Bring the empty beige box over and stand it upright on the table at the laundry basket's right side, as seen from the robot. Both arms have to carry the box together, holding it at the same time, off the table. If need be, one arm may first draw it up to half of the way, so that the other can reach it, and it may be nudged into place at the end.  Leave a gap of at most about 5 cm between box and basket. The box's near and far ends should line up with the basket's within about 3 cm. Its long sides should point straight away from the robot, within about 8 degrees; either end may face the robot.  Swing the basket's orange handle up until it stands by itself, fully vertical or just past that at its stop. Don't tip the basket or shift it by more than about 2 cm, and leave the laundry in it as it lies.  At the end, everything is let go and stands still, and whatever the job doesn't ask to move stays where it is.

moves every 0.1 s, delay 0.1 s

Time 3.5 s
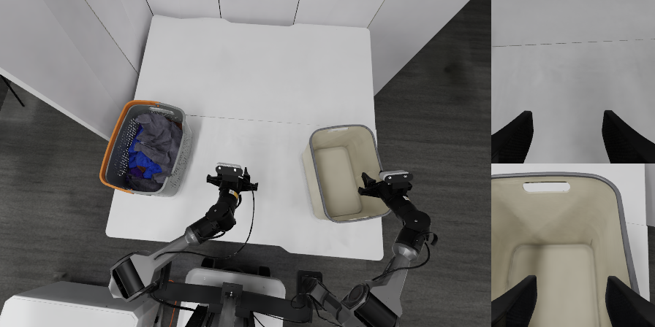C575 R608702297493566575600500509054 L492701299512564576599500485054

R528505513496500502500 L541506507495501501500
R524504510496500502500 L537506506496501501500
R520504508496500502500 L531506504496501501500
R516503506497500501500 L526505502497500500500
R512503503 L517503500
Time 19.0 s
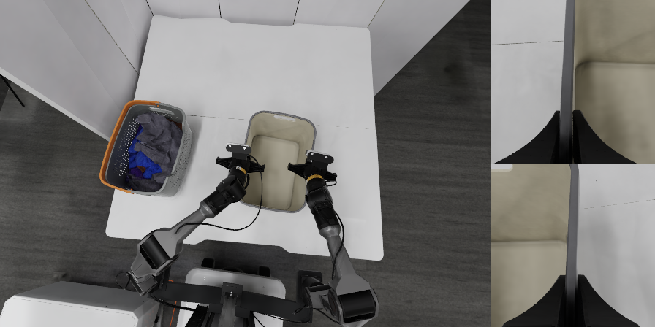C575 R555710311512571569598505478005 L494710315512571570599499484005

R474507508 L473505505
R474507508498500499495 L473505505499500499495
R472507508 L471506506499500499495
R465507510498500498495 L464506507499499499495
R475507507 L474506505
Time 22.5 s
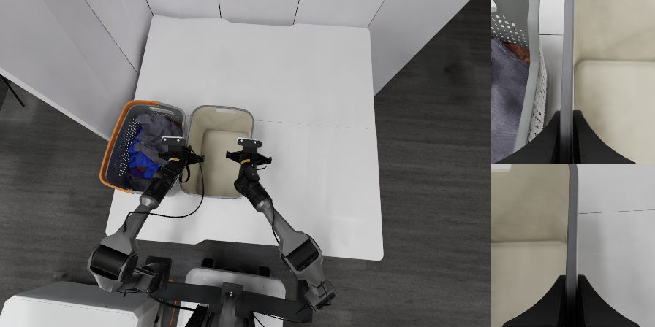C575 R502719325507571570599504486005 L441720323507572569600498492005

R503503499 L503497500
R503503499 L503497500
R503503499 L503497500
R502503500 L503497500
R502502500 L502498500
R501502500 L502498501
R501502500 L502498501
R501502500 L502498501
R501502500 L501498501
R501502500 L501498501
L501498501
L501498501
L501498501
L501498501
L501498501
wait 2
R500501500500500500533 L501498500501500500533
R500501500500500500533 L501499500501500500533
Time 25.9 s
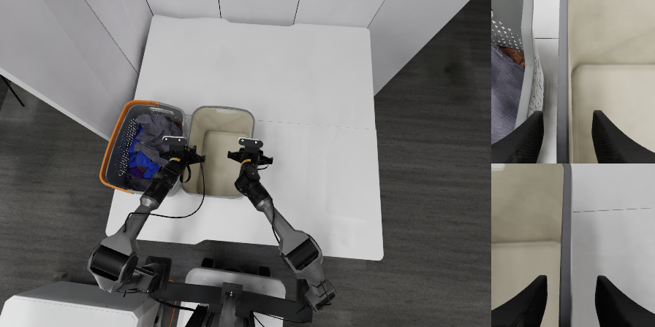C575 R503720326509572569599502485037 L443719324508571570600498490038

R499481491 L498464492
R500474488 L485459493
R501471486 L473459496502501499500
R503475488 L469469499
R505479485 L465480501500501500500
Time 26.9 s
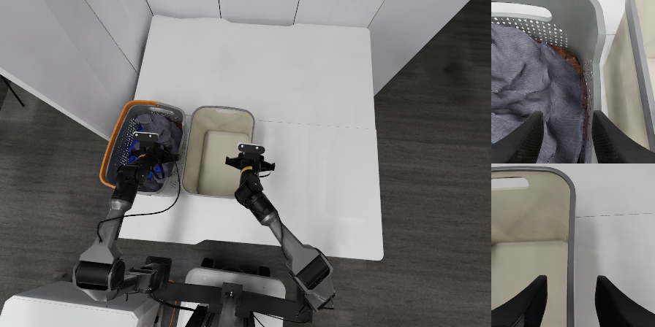C575 R503704315506571570599504487037 L420709321508576565599499489038

R517497478502500496500 L460491503500503501500
R515497479503499497500 L459492504
R514497480504499497500 L460495504499503501500
R514497479504499497500 L459496505
R515497479504499497500 L458496504499502501500
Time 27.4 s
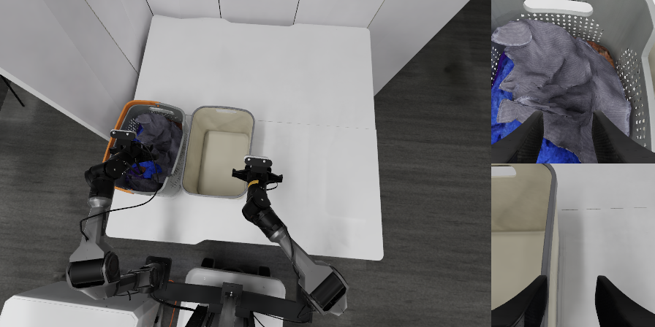C575 R509703305508569572599502487037 L403708321509577563599500487038

R514497480503499497500 L459496504499502501500
R514497480503499497500 L459496504499502501500
R514498480503499497500 L459496504499502501500
R513498481503498497500 L459496504499502501500
R512498484503499497500 L461496503499502501500
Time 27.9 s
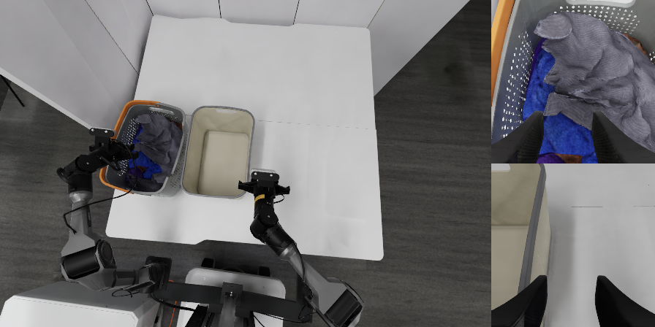C575 R514701296508566575599501489037 L385709322509579560599500485038

R510498487503499497500 L466496503499502501500
R509499489502499497500 L472496503
R508500491502499497500 L477496503500502501500
R507500494 L485496502
R506500496 L488495502
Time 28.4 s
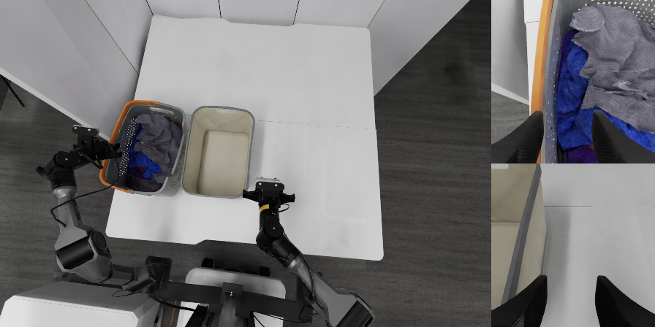C575 R518700290508564576600500490037 L372710323509581558599501483038

R505500496 L489495502
R505500496 L490495503
R505501497 L490495503500500501500
R505501497501500497500 L491495503
R506501497501500497500 L491495502
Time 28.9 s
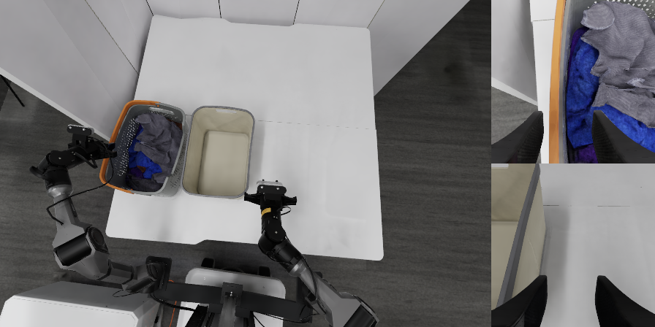C575 R518700288507564577600500491037 L368710323510581558598501482038

R506501497501500497500 L489496501
R505501498 L492496500
R504501499 L495496501
R504501500 L498496501
R504501501 L498495501
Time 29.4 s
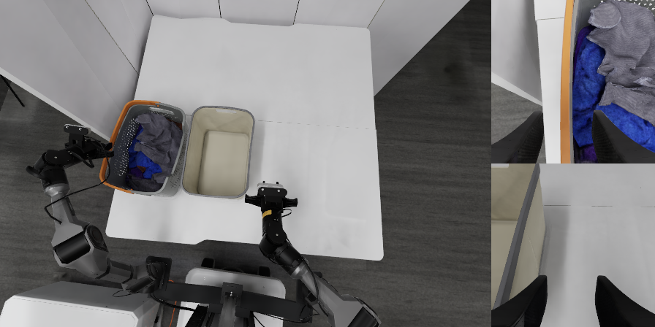C575 R519699287507563577600500491037 L365710323510581557598500482038

R504501501 L498495501
R504501501 L498495501
R504502501 L499496501
R503502500 L499498501
R502502500
hold
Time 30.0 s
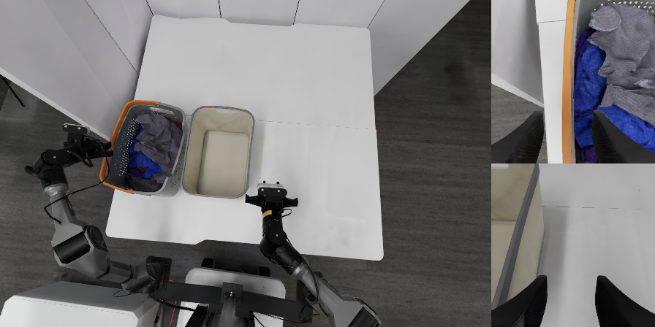C575 R519699287507562578600498492037 L365709324509581558598501482038

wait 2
L500511504
L501519507
L501523509
L501521509
L503518509
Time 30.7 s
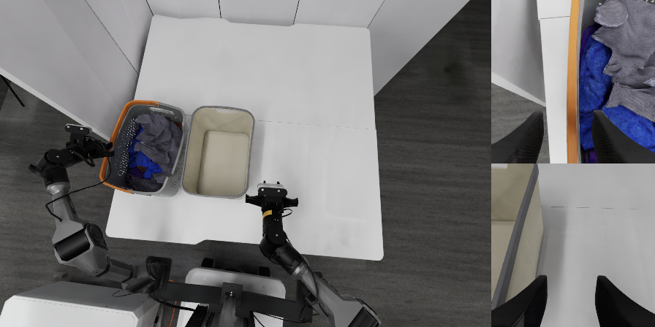C575 R520699287508562578600498492037 L364713325509582557598502482038

L504514508
L505513507
L505512506
L504511506
L504511506
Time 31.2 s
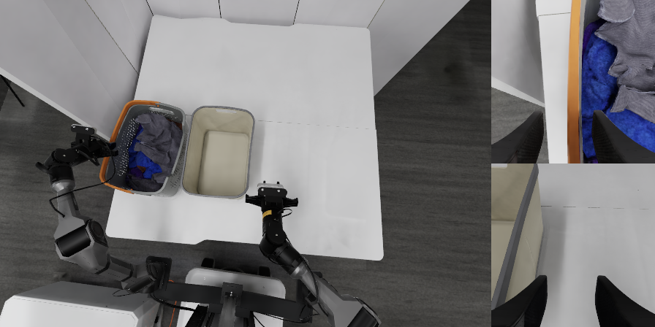C575 R519699287508562578600498492037 L364718327509582557598502482038

L504511506
L504509505
L504506504
L504504503
L504503502
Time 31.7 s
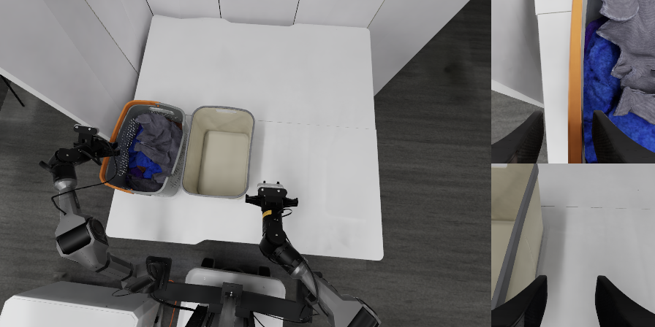C575 R519699287508562578600498492037 L364721328509582557598502482038

L504502502
L504502502
L504501502
L502500502
L501500501
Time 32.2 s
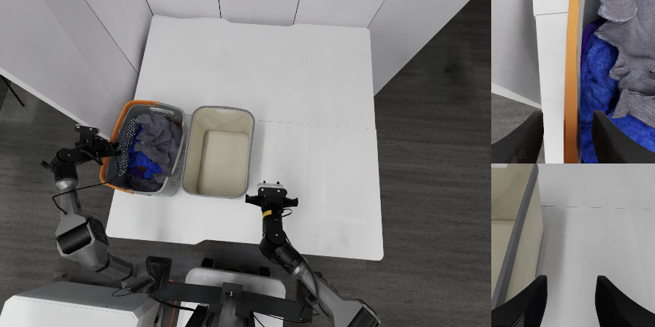C575 R519699287508562578600498492037 L365722328509581557598502482038

hold
hold
L500500500500500500470
L500500500500500500470
L500500500500500500483
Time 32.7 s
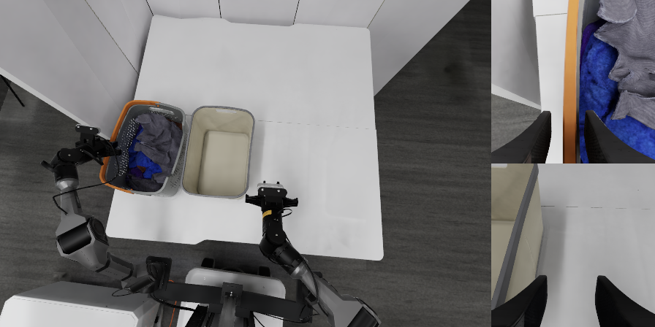C575 R519699287508562578600498492037 L365722329509581558598501482020

L498500499500500500494
L498500499500500500494
L499500499500500500494
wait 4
L500500500500500500514
L500500500500500500512
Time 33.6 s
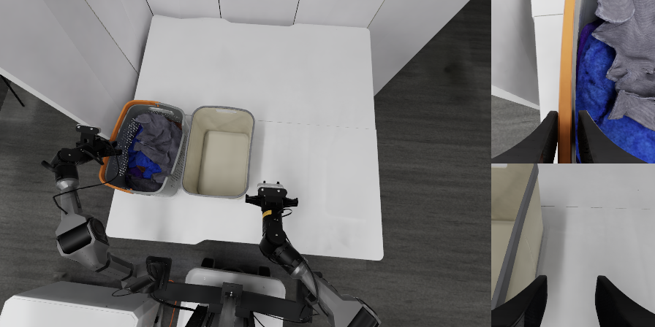C575 R519699287508562578600498492037 L365722329509581558598501482016

L500500500500500500508
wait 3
L500496500
L500494500
L500494500
L500494500
L500494500
L500494500
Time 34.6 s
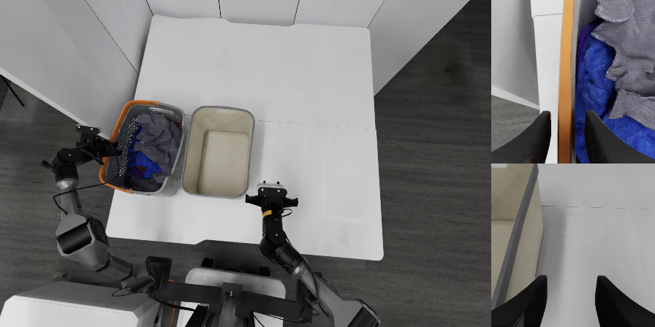C575 R519699287508562578600498492037 L366722329510581558598501482026

L500494500
L500495500
L500497500
hold
hold
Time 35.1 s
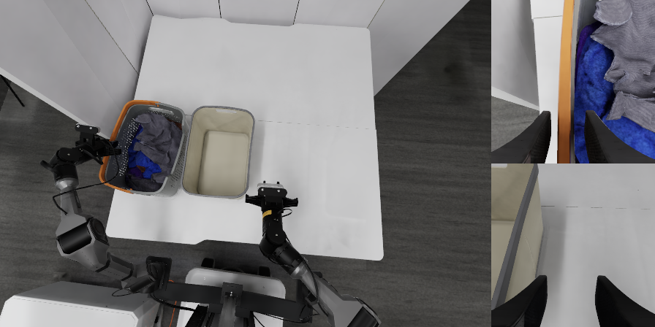C575 R519699287508562578600498492037 L366720329510581558598501482026

L499500499500500501482
L499500500500500500482
L500499500500500500491
hold
hold
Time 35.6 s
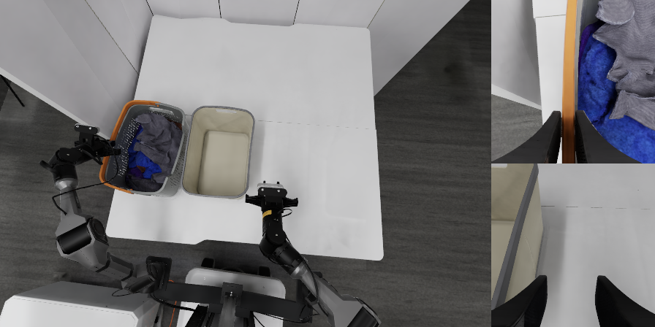C575 R519699287508562578600498492037 L365720329509581558598502482010

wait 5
L501493500501500506500
L501487500502500512500
L502479500504500518500
L504475500505500522500
L506474499506500524500
L508474499506500524500
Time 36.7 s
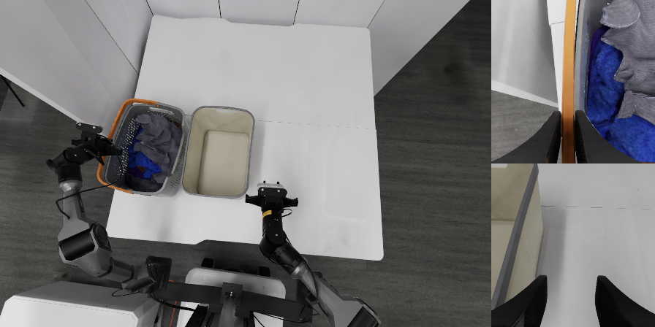C575 R519699287508562578600498492037 L366714328494580560596521482010

L509475499506500524500
L511476500506501524500
L513477500506501525500
L514477500506501525500
L516478500506501525500
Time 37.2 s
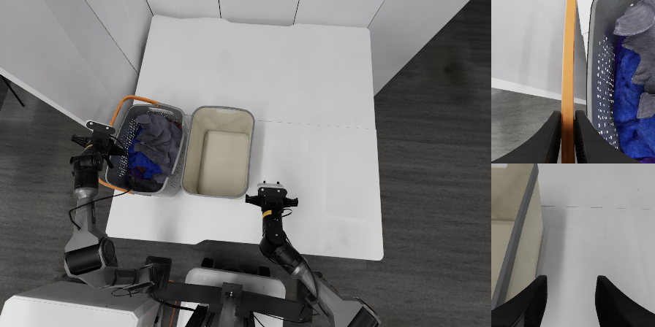C575 R519699287508562578600498492037 L370703327469570564584552485010

L517480499506502525500
L512487500504502517500
L507494501503502509500
L504498502501503504500
L503499502501503502500
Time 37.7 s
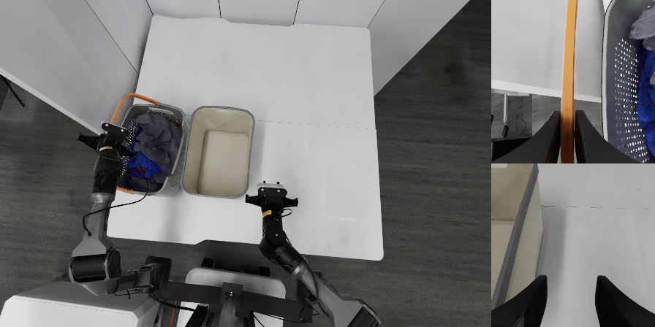C575 R519699287508562578600498492037 L375697327453558567570571488009

L503499502500503502500
L503499502500503502500
L503499502500503502500
L503499502500503502500
L503499502
L503500502
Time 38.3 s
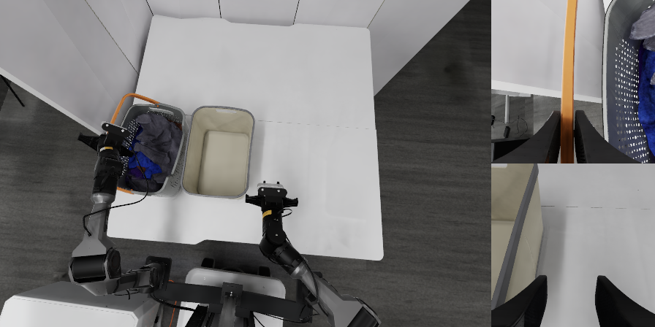C575 R519699287508562578600498492037 L375697327453557568569571488009

L502500502
L502500501
L502500501
hold
hold
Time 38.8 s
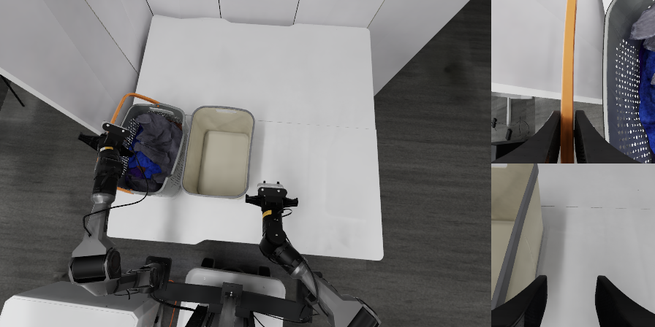C575 R519699287508562578600498492037 L375696327454556568568572487009

L501501500500500500540
L501501500500500500540
L499501499500499499530
L496503498500497498511
L496503498500497498500
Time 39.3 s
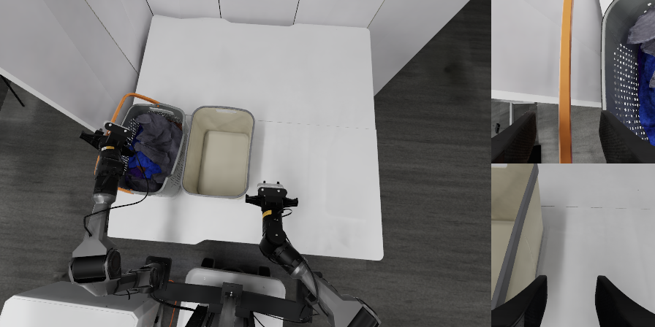C575 R519699287508562578600498492037 L376696328455555570567573485050

L496503498500497498500
L496503498
L497502498
L498504498499499495500
L500506498498500489500
